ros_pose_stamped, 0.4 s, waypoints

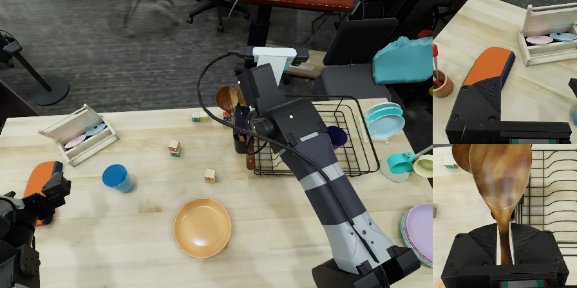R 490 -107 251, 58 2 -82, -4 -100 -4, 18. L 360 442 213, 81 37 -46, 41 -91 0, 93. Camera 147 -1 777, 47 -3 -88, -6 -100 0
right_pose: {position: {x: 0.4896, y: -0.1073, z: 0.2511}, orientation: {x: -0.953, y: 0.023, z: -0.302, w: 0.015}}
right_gripper: {position: 0.0183}
left_pose: {position: {x: 0.3596, y: 0.4420, z: 0.2131}, orientation: {x: -0.834, y: -0.181, z: -0.510, w: 0.110}}
left_gripper: {position: 0.0930}

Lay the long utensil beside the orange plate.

right_pose: {position: {x: 0.3221, y: -0.1018, z: 0.2041}, orientation: {x: -0.989, y: 0.005, z: -0.145, w: -0.004}}
right_gripper: {position: 0.0109}
left_pose: {position: {x: 0.3595, y: 0.4419, z: 0.2128}, orientation: {x: -0.834, y: -0.181, z: -0.510, w: 0.109}}
